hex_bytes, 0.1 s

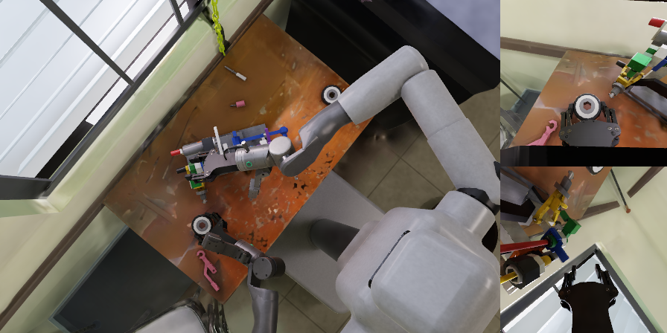R -140 1112 67, -92 38 -11, -12 -53 -84, 48. L -127 1283 -95, -74 53 41, 43 -10 90, 67. Camera 1330, 1 100 7, 100 -1 0

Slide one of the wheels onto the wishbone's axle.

85087582B7A489577C55282281C7F280D7E0716A50
